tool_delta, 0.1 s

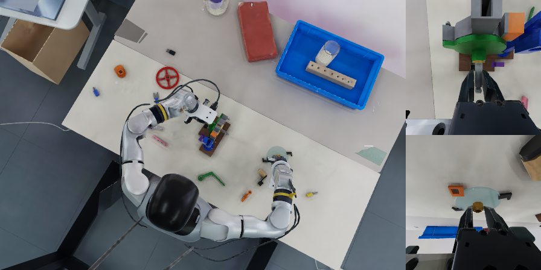R 284 1448 169, 8 87 49, -98 -2 19, 20. L 9 1389 300, 42 88 -24, -52 2 -85, 12. Camera 1468, 0 98 17, 100 0 0

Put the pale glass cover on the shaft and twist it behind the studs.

R485508473496498509480 L500500500500500500488
